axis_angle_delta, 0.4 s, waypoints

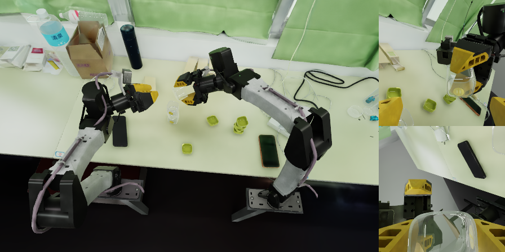R 303 77 247, -1 89 -45, -41 -41 -82, 48. L 283 176 266, 54 -84 -3, -70 -46 54, 78. Camera -161 25 852, 48 1 -88, 7 -100 2

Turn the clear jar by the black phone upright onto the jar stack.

right position: 0.6 -0.2 0.2; rotation: -0.42 -0.87 0.27 14.1; gripper: 3.7
left position: 0.8 4.0 5.3; rotation: -0.03 -0.68 -0.73 3.7; gripper: 7.8
